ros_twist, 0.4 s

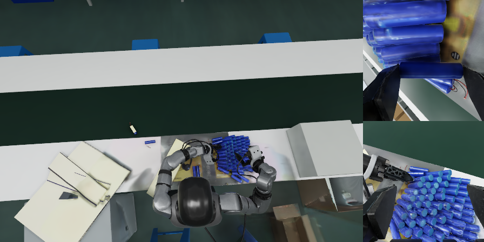R 232 -279 199, 73 32 -60, 37 -93 -4, 80. L 290 -173 37, 21 -70 -68, 10 71 -70, 67. Camera 68 55 1104, 36 -2 -93, -6 -100 0

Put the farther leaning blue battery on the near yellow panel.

right_twist: {linear: {x: 0.000, y: 0.000, z: 0.000}, angular: {x: 0.00, y: 0.00, z: 0.00}}
right_gripper: {position: 0.080}
left_twist: {linear: {x: -0.089, y: 0.129, z: 0.047}, angular: {x: -0.02, y: 0.70, z: 0.67}}
left_gripper: {position: 0.054}
